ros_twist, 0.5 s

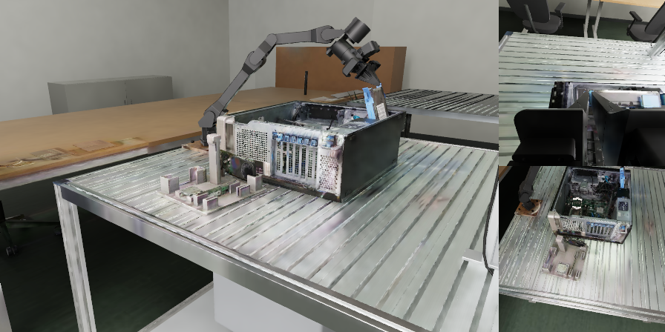R 369 473 263, 71 37 -60, 52 -85 9, 1. Camera 1390 -309 373, -90 31 -30, 32 95 0

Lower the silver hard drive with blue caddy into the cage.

twist: {linear: {x: 0.024, y: 0.024, z: -0.113}, angular: {x: -0.10, y: 0.07, z: -0.03}}
gripper: {position: 0.000}
